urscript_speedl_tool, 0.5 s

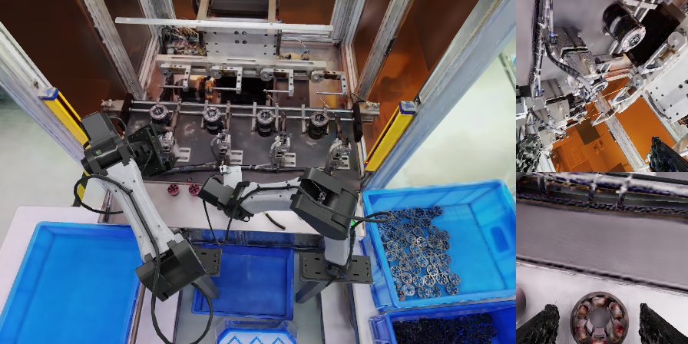R -71 923 418, -8 79 60, 99 0 13, 53. L -221 686 438, 41 65 64, -35 -53 77, 70. Camera 1076, 1 88 47, 100 -1 0

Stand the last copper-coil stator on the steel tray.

speedl(in_tool([0.039, -0.004, -0.167, 0.42, 0.21, 0.09]), a=5) # right
rq_move(108) # right
speedl(in_tool([0.000, 0.000, 0.000, 0.00, 0.00, -0.01]), a=5) # left
rq_move(66) # left
